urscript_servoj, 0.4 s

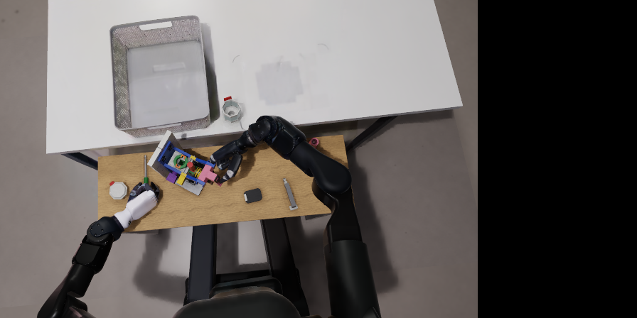R joints -66 -18 73 47 42 -7 60, 375 15 77, -83 55 4, 49 77 -42, 8, tips -54 95 158, -58 127 169, -48 91 112, -66 101 104, -85 106 97. L joints -20 47 -46 18 127 6 37, 429 257 -67, 89 0 -45, -8 -99 -15, 27, tips -5 95 163, -6 148 170, 13 109 112, 26 107 111, 47 108 113. Camera 208 -24 1061, 22 -3 -97, -16 -99 -1
servoj([-1.1578, -0.3106, 1.2711, 0.8120, 0.7342, -0.1177, 1.0448]) # right
rq_move(234) # right
set_thumb([-0.054, 0.095, 0.158]) # right
set_index([-0.058, 0.127, 0.169]) # right
set_middle([-0.048, 0.091, 0.112]) # right
set_ring([-0.066, 0.101, 0.104]) # right
set_little([-0.085, 0.106, 0.097]) # right
servoj([-0.3439, 0.8198, -0.7995, 0.3104, 2.2157, 0.1052, 0.6432]) # left
rq_move(182) # left
set_thumb([-0.005, 0.095, 0.163]) # left
set_index([-0.006, 0.148, 0.170]) # left
set_middle([0.013, 0.109, 0.112]) # left
set_ring([0.026, 0.107, 0.111]) # left
set_little([0.047, 0.108, 0.113]) # left

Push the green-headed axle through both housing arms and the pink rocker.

rq_move(255) # right
servoj([-0.3446, 0.8165, -0.7998, 0.3156, 2.2163, 0.1097, 0.6465]) # left
rq_move(180) # left
set_thumb([-0.005, 0.095, 0.162]) # left
set_index([-0.006, 0.147, 0.169]) # left
